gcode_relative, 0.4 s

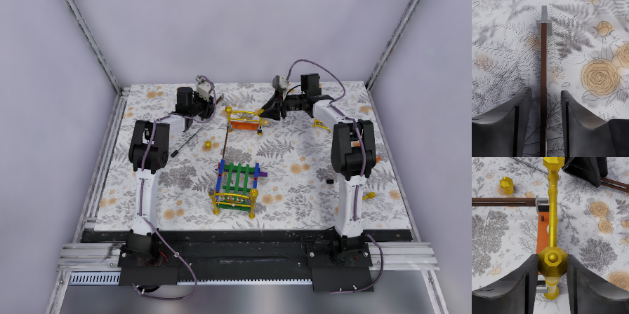R 495 -76 143, 12 97 -22, 99 -12 1, 25. L 618 135 31, 75 -54 -39, -59 -81 -2, 27. Camera -180 10 949, 51 2 -86, 0 -100 -2

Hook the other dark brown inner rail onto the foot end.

T1 G91 G1 X0.0 Y0.0 Z0.0 A0.0 B0.0 C0.0 S0.0
T2 G91 G1 X5.5 Y-4.4 Z-2.0 A-0.1 B-0.7 C-0.1 S28.6
